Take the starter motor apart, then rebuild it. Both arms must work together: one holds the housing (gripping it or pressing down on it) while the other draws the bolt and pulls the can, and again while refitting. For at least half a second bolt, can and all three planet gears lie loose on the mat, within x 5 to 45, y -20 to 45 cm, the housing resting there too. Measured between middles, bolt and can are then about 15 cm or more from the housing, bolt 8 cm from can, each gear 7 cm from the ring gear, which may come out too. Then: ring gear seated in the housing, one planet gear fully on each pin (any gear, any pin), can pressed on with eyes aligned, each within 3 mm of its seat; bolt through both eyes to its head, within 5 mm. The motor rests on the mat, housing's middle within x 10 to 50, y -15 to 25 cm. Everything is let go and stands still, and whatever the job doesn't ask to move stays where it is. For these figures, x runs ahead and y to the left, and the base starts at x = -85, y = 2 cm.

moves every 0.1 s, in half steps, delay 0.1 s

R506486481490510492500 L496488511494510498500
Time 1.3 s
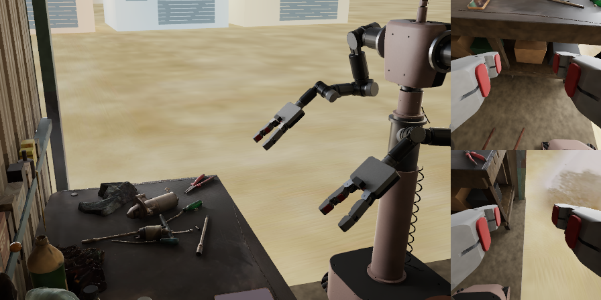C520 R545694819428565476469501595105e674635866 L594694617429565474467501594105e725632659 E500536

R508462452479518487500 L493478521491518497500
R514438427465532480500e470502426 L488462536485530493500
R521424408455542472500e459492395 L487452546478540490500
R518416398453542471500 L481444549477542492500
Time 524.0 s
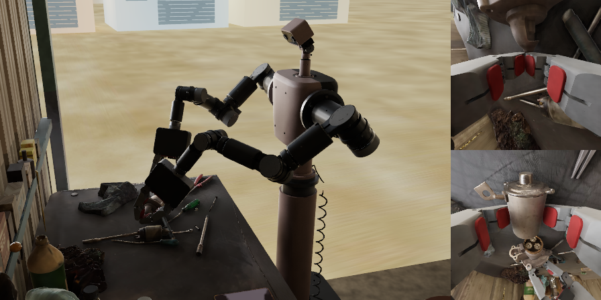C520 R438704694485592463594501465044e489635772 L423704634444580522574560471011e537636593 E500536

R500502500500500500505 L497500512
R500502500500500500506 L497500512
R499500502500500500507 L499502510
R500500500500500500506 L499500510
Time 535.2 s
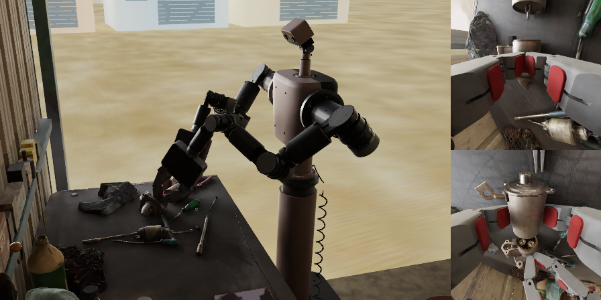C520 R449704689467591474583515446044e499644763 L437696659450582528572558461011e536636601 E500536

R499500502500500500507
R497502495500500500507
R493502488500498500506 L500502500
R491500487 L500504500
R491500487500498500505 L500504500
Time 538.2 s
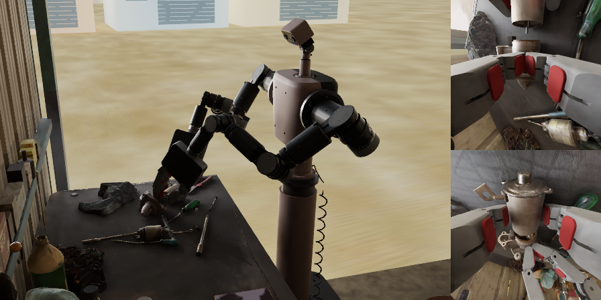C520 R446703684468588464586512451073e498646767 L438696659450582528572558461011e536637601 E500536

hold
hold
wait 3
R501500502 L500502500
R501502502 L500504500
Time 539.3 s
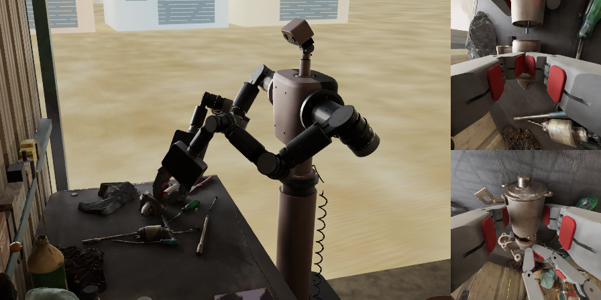C520 R446704684468588464586511451072e498647768 L437696659450582529572558461011e536637601 E500536

Re511508490
R501500498500500500496
R500502500500500500489
R500504500
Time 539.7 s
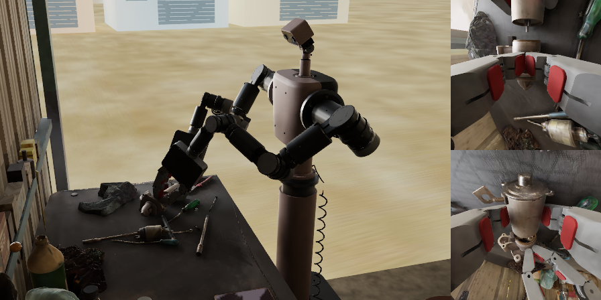C520 R446704685468588464586512451052e499648767 L437696660450581529572558461011e536637601 E500536

R499502498500500500496
R498504499
R498504499
R499504498499500502493
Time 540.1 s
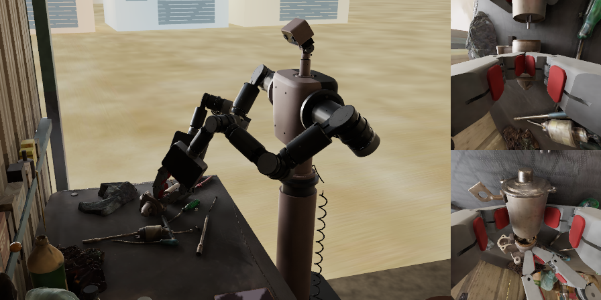C520 R446705685468588465586512451041e499648767 L437696660450581529572558461011e536637601 E500536

R500502500500500500471
R499502502500500500476
R498500499500500500476
R500502500500500500476
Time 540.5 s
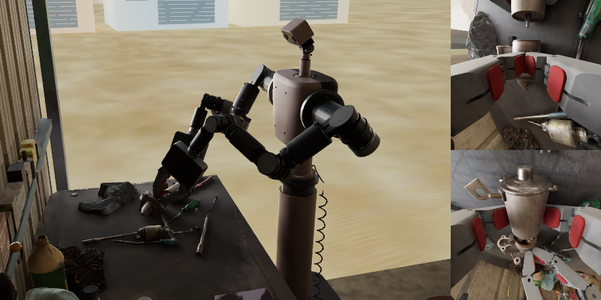C520 R446705685468588465586511451036e499648767 L437696660450581529572558461011e536637601 E500536

hold
hold
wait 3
R497500495
R494500490
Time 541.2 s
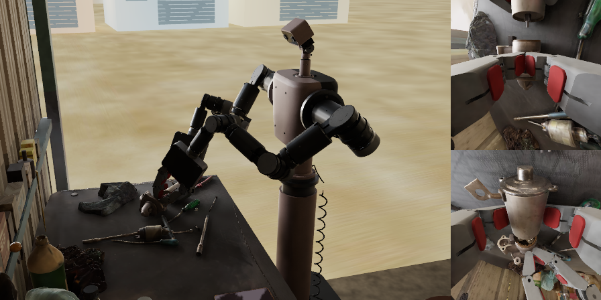C520 R446706684468588465586512450036e499648766 L437696660450581529572558461011e536637601 E500536

R493500488
R493500488
R493500488
R493500488
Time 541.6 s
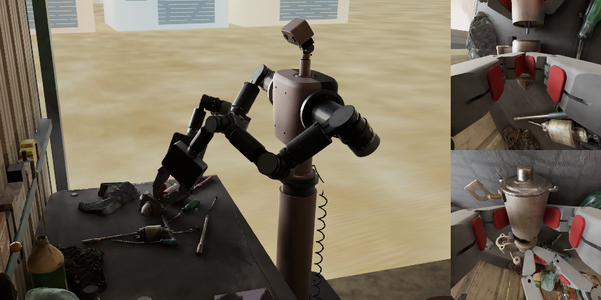C520 R444706682468588465586512450036e499646765 L437696660450581529572558461011e536637601 E500536

R493500488
R492502490
R495500495
hold
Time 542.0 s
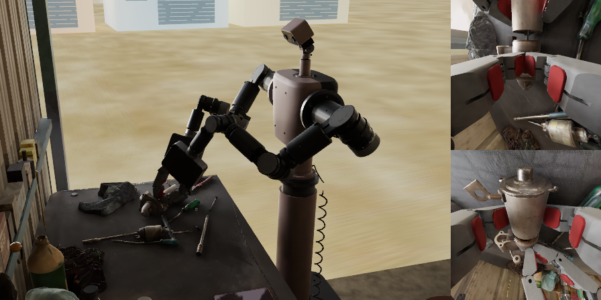C520 R443706680468588465586512450036e499645763 L437696660450581529572558461011e536637601 E500536

hold
hold
R501500498
R499500496
R499498496
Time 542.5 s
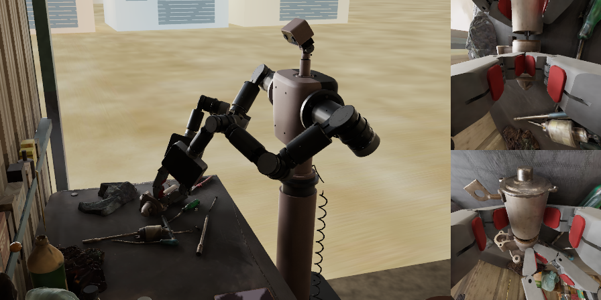C520 R443706679468588465586512450036e499644763 L437696660450581529572558461011e536637601 E500536

R499498496
R497500495
R497500497
R499500496
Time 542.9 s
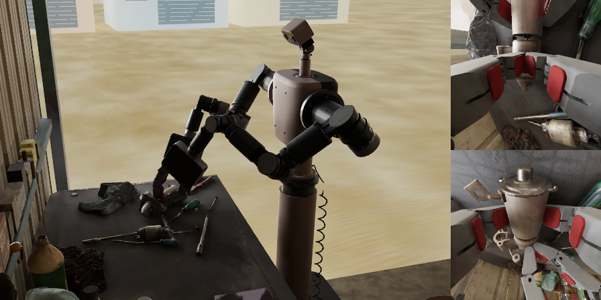C520 R442706678468588465586512450036e499643762 L437696660450581529572558461011e536637601 E500536

R497500495
hold
hold
hold
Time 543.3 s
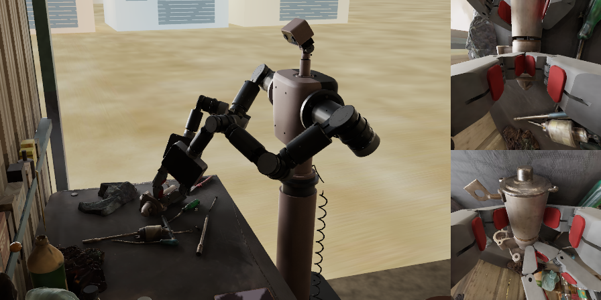C520 R442705678468588465586512450036e498643762 L437696660450581529572558461011e536637601 E500536

hold
R501502498
R501500498
R499500498
R499500496
R499500496
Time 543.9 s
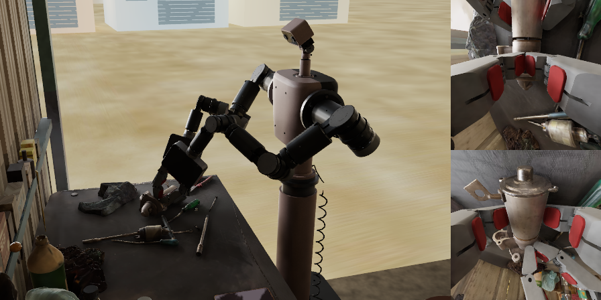C520 R442706677468588465586512450036e499642761 L437696660450581529572558461011e536637601 E500536

R499500498
R499500498
R497500495
R497500495e493490502
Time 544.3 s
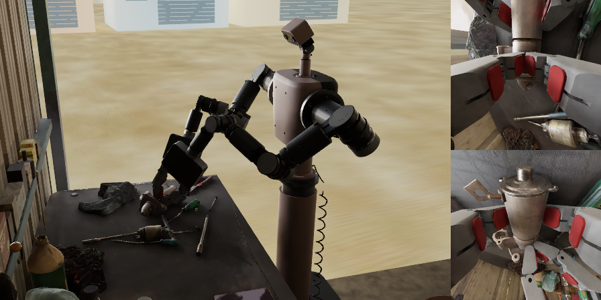C520 R441706677468588465586512450036e498642761 L437696660450581529572558461011e536637601 E500536

R499500496e493490504
hold
hold
hold
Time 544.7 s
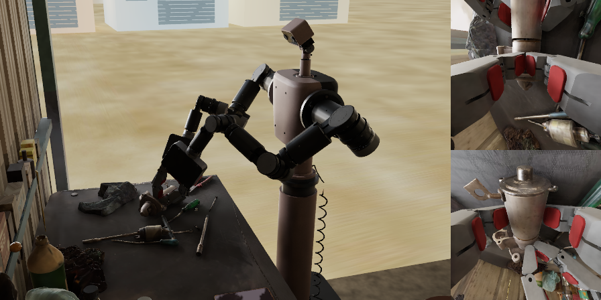C520 R441705677468588465586512450036e498640762 L437696660449581528571558461011e536637602 E500536

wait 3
L502502501
L502504501
L501504502
hold
L502504501
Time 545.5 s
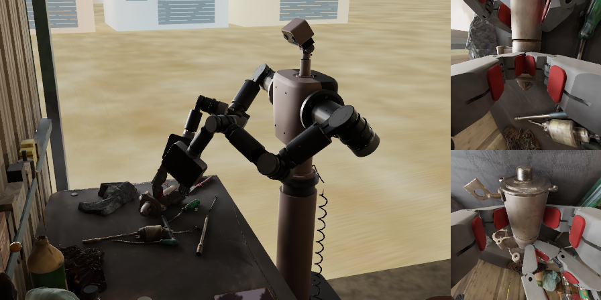C520 R441705676468588465586511450036e498640762 L437697660449581528571558461011e536637602 E500536

L502504501
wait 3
R501502498
hold
R499500498
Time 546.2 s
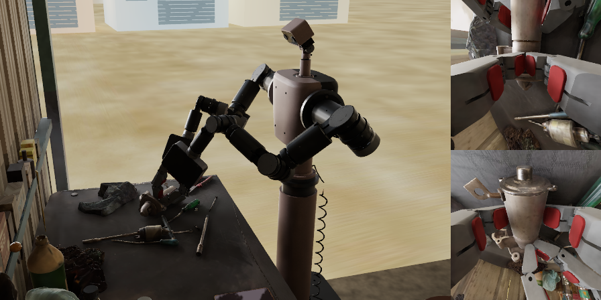C520 R441705676468588465586511450036e498640761 L437697660449581528571558461011e537637601 E500536

hold
R498502499
R496502499
R499502498
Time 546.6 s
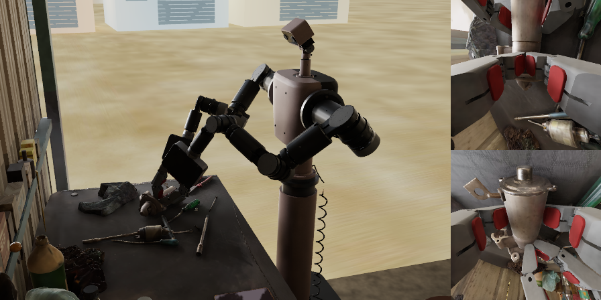C520 R441705676468588465586511450036e498640761 L437697660449581528571558461011e537637601 E500536

R499502498
R499502498
R501500496
R499500496
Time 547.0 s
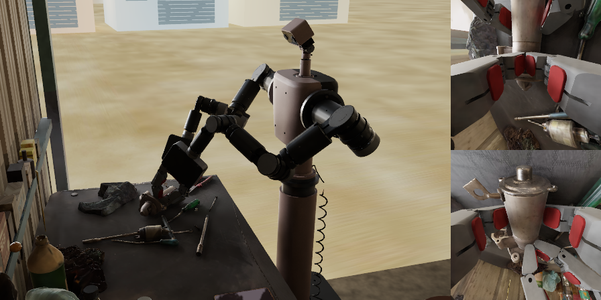C520 R441706676468588465586511450036e498640761 L437697660449581528571558461011e536637602 E500536

R497502495
hold
hold
hold
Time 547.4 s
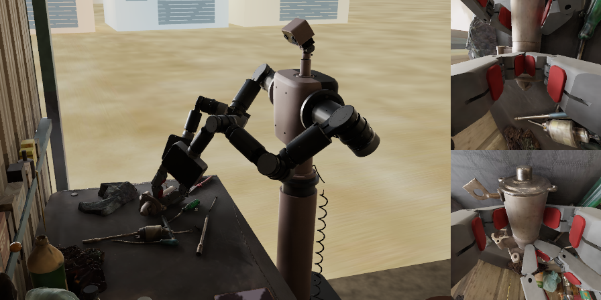C520 R441706676468588465586511449036e498639761 L437697660449581528571558461011e536637602 E500536

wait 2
R500500502 L500502500
R503500505
R503500505
R503502505
